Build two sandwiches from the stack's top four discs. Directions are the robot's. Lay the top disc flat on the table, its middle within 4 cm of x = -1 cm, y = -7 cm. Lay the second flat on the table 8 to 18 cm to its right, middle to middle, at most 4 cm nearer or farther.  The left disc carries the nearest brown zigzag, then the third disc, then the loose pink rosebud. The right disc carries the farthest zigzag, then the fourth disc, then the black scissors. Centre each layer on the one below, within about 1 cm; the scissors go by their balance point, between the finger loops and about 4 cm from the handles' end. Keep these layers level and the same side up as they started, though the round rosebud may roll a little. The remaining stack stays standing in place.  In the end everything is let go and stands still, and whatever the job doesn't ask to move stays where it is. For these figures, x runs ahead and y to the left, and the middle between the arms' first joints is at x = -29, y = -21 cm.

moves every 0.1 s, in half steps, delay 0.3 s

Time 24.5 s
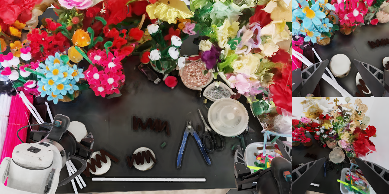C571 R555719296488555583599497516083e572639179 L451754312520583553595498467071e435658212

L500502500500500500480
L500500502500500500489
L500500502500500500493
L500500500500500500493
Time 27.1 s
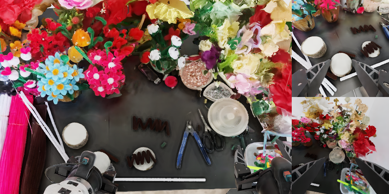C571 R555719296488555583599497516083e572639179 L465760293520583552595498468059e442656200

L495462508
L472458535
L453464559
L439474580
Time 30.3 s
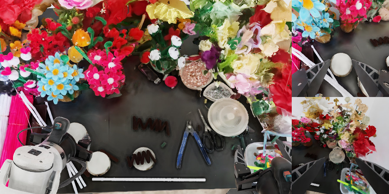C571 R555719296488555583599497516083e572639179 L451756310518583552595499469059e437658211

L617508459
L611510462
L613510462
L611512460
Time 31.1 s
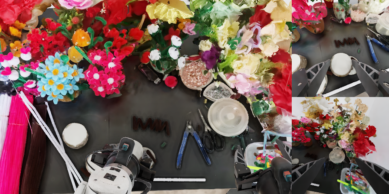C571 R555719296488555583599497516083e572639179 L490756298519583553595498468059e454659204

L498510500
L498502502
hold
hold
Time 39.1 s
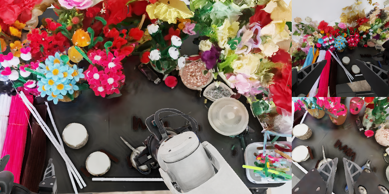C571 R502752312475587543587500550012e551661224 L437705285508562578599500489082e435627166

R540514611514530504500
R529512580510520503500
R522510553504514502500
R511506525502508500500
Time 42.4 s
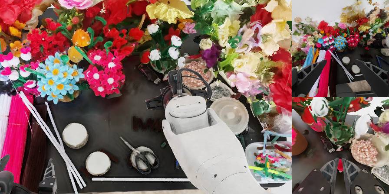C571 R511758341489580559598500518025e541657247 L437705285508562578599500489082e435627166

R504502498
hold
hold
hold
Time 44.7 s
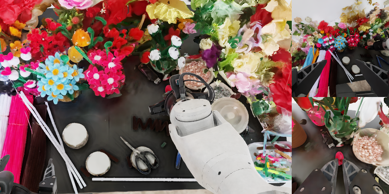C571 R512763340485581557597500526009e543656251 L437705285508562578599500489082e435627166

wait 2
R496478496
R495456491500496500492
R467448470504480500492
R440454443504466500492
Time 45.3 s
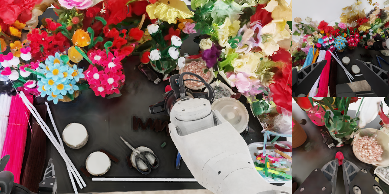C571 R512762339485582556597500526009e544657248 L437705285508562578599500489082e435627166

R420474421502458502492
R417490416502454502492
R417496412500452500492
R417496412500452500492
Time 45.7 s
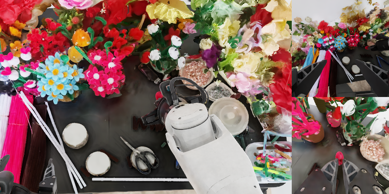C571 R504754330476581553591500542009e548660237 L437705285508562578599500489082e435627166

R415494414502452500492
R415496412502452500492
R417496414500454500492
R421498419500454500492
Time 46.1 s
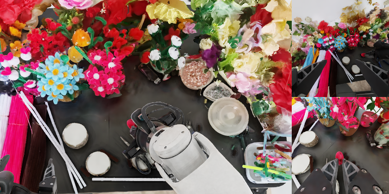C571 R484754310457581540568500573008e552661231 L437705285508562578599500489082e435627166

R445504448502468500493
R471510473502482500493
R487506491500492500493
R492500501
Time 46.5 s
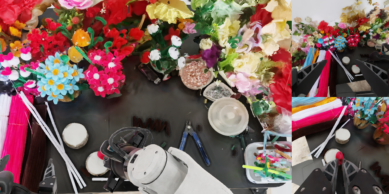C571 R470754293447581526544500590008e552661231 L437705285508562578599500489082e435627166

R495496506
R496496504
R496496504
R498496504
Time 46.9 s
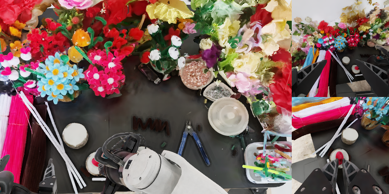C571 R468756292447581524541500591008e551661233 L437705285508562578599500489082e435627166

R498496502
R498498502
hold
hold
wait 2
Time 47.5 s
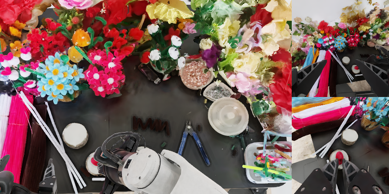C571 R468755292447581524541500591008e551661233 L437705285508562578599500489082e435627166

R500506500
R500512498
R500514500
R500512500
R502506502502502500535
R502502502500502500535
R502500500500500500525
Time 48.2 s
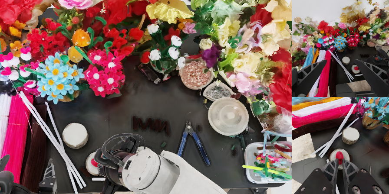C571 R468758292446581524540500591008e550661233 L437705285508562578599500489082e435627166

R502500500500500500506
R502500500
R502502500
hold
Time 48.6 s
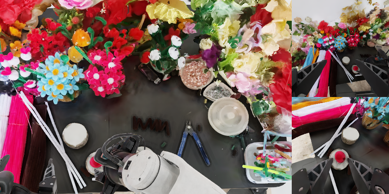C571 R468758292446581524541500591042e551661233 L437705285508562578599500489082e435627166

R504478498
R504456498
R528438501504510504540
R556430502505520507540
R589446500505528509526
R600458503507534513507
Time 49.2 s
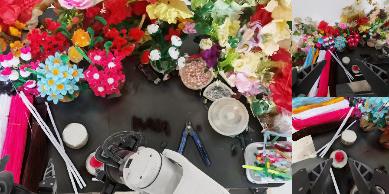C571 R470750293446580526543499590056e556661228 L437705285508562578599500489082e435627166

R613470500509536511500
R613472500509536509500
R615474499509536507500
R617474501509536507500
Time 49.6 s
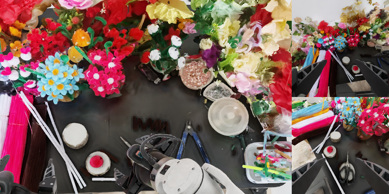C571 R490740294448574543563499578082e569658213 L437705285508562578599500489082e435627166

R615474499509536507500
R617474501509538505500
R593480498508530503500
R571486498506520503500
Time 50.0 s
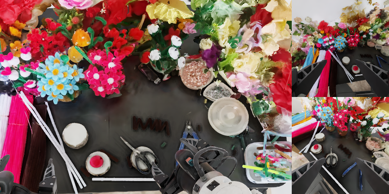C571 R514734295458567561581498558082e576652199 L437705285508562578599500489082e435627166

R536494500504510502500
R514500500
hold
hold
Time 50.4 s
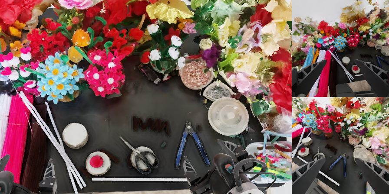C571 R528731295467563570589498545082e579647192 L437705285508562578599500489082e435627166

hold
hold
hold
hold
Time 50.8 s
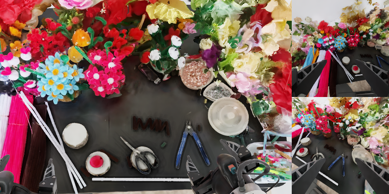C571 R528731295467563570589498545082e579647191 L437705285508562578599500489082e435627166

hold
hold
hold
hold
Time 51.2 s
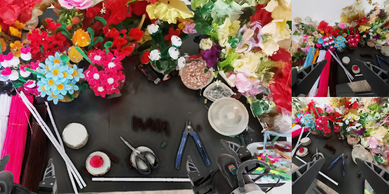C571 R529731295467563570589498545082e579647191 L437705285508562578599500489082e435627166

hold
hold
hold
hold
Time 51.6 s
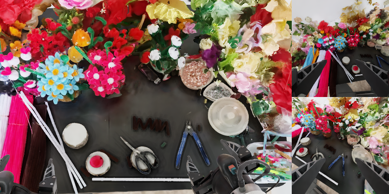C571 R529731295467563570589498545082e579647191 L437705285508562578599500489082e435627166

done
